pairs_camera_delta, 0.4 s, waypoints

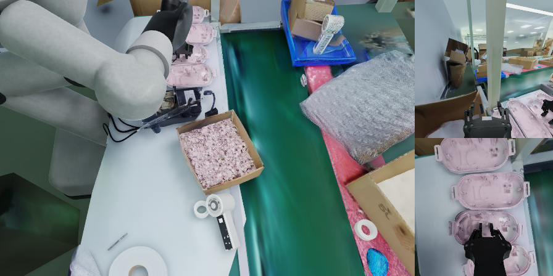R -91 -302 1028, 5 11 99, 99 10 -6, 23. L -72 -623 1032, 95 30 11, -22 86 -45, 69. Camera 790, -1 -46 -89

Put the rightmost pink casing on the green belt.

R: position x=+1 y=-11 z=-21 rotation rx=+0.2 ry=+0.1 rz=+0.1 grip=+1
